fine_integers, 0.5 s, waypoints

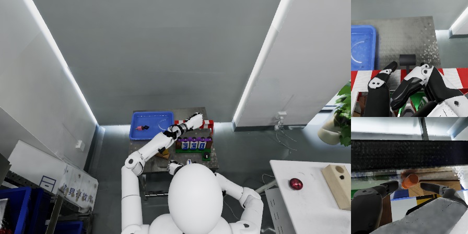R 428 66 14, 75 30 -60, -27 95 13, 33, tips -5 108 213, -5 159 205, -15 117 145, -33 120 143, -51 125 142. L 657 -77 206, 60 -3 -80, -3 -100 2, 42, tips 86 94 178, 88 165 183, 74 120 126, 90 121 117, 107 125 111. Camera -59 52 1117, 62 -1 -78, -1 -100 0
42811,6582,1419,-2366,22139,3028,3280,-487,10820,21275,-490,15863,20463,-1537,11663,14521,-3312,12023,14335,-5070,12454,14229,65705,-7737,20556,29541,-355,9800,4247,8633,9401,17753,8839,16542,18298,7433,12007,12617,8984,12067,11733,10734,12469,11077

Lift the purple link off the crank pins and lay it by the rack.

42419,4982,7830,-166,22907,2997,4656,-489,10430,21386,-474,16139,20529,-1537,11663,14521,-3312,12023,14335,-5070,12454,14229,61964,-7869,24232,29400,1963,7917,3597,8633,9465,17746,8823,16380,18269,7433,12007,12617,8984,12067,11733,10733,12469,11076
